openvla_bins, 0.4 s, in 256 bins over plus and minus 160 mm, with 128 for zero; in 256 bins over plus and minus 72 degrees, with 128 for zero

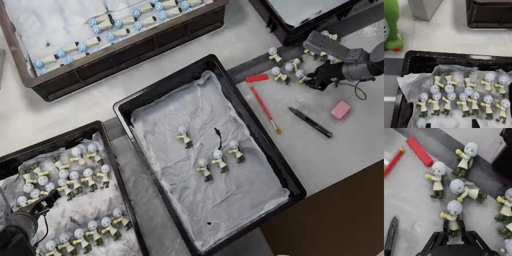R 341 -141 1030, -39 5 92, 49 -83 25, 17. L -351 169 809, -21 -10 97, 88 -46 14, 70. Camera 961, 0 -30 -95

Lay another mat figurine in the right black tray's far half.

128 125 118 128 128 128 0 128 128 128 128 128 128 255
